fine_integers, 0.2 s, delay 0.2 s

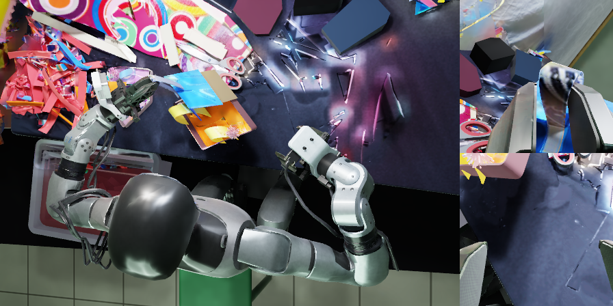R 198 -145 198, 31 72 -62, 85 -50 -17, 65. L 278 161 247, 65 -76 1, -66 -55 51, 16. Camera 181 -173 934, -4 21 -98, 16 -96 -21
19750,-14500,19794,-21499,-11107,-8975,6506,27825,16114,24651,17084,-2871,13393,1594

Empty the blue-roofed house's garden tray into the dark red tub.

19763,-14484,19809,-21491,-11108,-8986,6503,29618,10551,23690,18202,-3430,12445,0
